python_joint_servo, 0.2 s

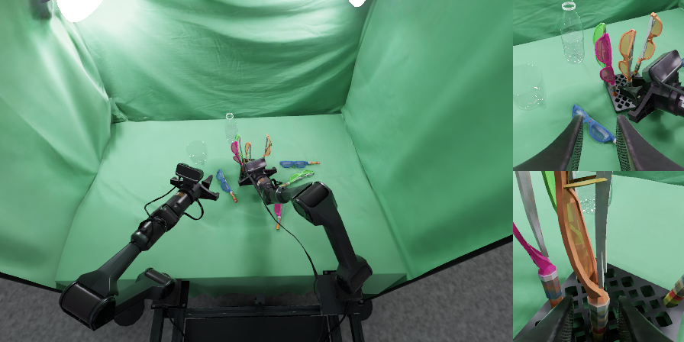R joints 38 131 -68 27 -34 -17, 464 5 32, 83 34 -45, 38 -92 0, 28. L joints -26 64 -36 39 4 -42, 308 156 226, 81 -35 -47, -40 -92 0, 28. Camera -170 -18 1026, 53 0 -85, -2 -100 -2
right.servo_j([0.660, 2.279, -1.181, 0.473, -0.588, -0.290])
right.gripper.move(0.028)
left.servo_j([-0.457, 1.116, -0.633, 0.680, 0.074, -0.731])
left.gripper.move(0.028)

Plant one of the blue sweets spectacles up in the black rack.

right.servo_j([0.672, 2.194, -1.063, 0.460, -0.603, -0.284])
